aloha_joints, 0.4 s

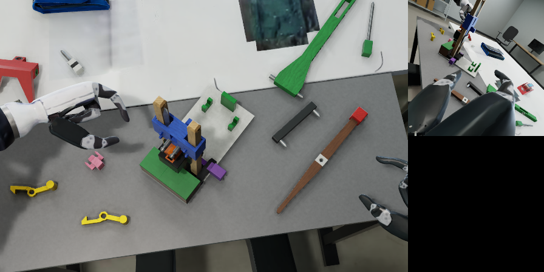R joints 7 -62 32 -25 5 -19 -44, 320 -249 177, 52 84 -16, 77 -38 51, 56, tips 21 83 175, 23 156 190, 2 93 123, -16 98 125, -34 101 121. L joints -52 50 -47 18 -35 -11 -39, 448 129 173, -47 -79 -38, 83 -55 11, 27, tips 11 90 170, 14 138 181, 20 94 118, 37 92 111, 53 94 119. Camera 182 26 1018, 27 -3 -96, -11 -99 0
[-0.904, 0.875, -0.816, 0.321, -0.610, -0.187, -0.689, 0.30, 0.011, 0.090, 0.170, 0.014, 0.138, 0.181, 0.020, 0.094, 0.118, 0.037, 0.092, 0.111, 0.053, 0.094, 0.119, 0.129, -1.085, 0.565, -0.435, 0.094, -0.323, -0.775, 0.64, 0.021, 0.083, 0.175, 0.023, 0.156, 0.190, 0.002, 0.093, 0.123, -0.016, 0.098, 0.125, -0.034, 0.101, 0.121]

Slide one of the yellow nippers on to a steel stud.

[-0.791, 0.965, -0.781, 0.210, -0.414, -0.139, -0.618, 0.28, 0.011, 0.090, 0.170, 0.014, 0.139, 0.181, 0.020, 0.094, 0.118, 0.037, 0.092, 0.111, 0.053, 0.094, 0.119, 0.129, -1.085, 0.565, -0.435, 0.094, -0.323, -0.775, 0.66, 0.020, 0.083, 0.175, 0.023, 0.156, 0.191, 0.002, 0.093, 0.123, -0.016, 0.098, 0.125, -0.034, 0.101, 0.121]
